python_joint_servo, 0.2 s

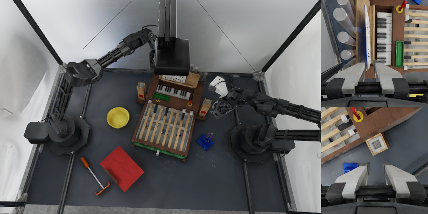R joints -30 -33 49 -6 52 14, 125 -262 170, 23 29 -93, 78 -63 0, 26. L joints 41 35 -41 -21 85 53, 307 -7 211, -19 -40 -90, -97 24 10, 13. Camera -283 6 998, 43 0 -90, 4 -100 2
right.servo_j([-0.521, -0.584, 0.863, -0.098, 0.901, 0.245])
right.gripper.move(0.026)
left.servo_j([0.716, 0.615, -0.718, -0.370, 1.492, 0.924])
left.gripper.move(0.013)

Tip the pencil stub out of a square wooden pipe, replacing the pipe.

left.servo_j([0.748, 0.582, -0.767, -0.380, 1.564, 0.919])
left.gripper.move(0.014)
